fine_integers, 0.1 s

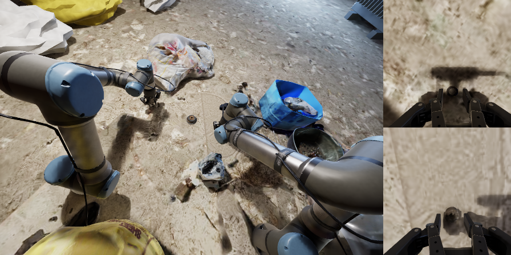R 495 -134 32, 0 0 -100, 26 -97 0, 46. L 548 360 21, 0 0 -100, 82 -57 0, 41. Camera 1 0 850, 49 6 -87, 29 -95 10
49525,-13362,3196,31130,4052,-61,4647,54837,35978,2070,-27833,-14533,-90,4054

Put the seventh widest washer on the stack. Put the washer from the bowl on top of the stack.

49556,-13360,2160,31130,4047,-72,4703,54829,35970,1347,-27817,-14546,-67,4092
